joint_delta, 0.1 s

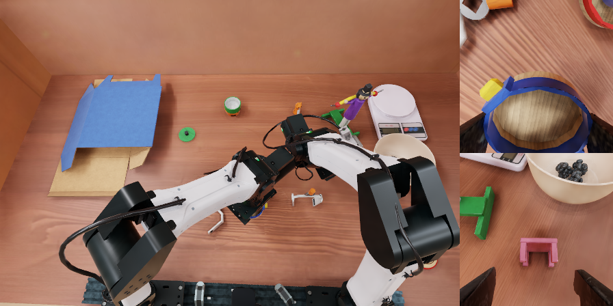R joints 19 112 67 -42 49 85, 367 -265 82, 28 -71 -65, -93 -36 0, 62. L joints -50 110 76 -55 0 -95, 228 -17 70, 1 -1 -100, 71 -70 2, 69. Camera 49 6 752, 44 5 -90, 3 -100 -4

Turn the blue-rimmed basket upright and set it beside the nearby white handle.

R500500500500500500499 L499524467542495504490
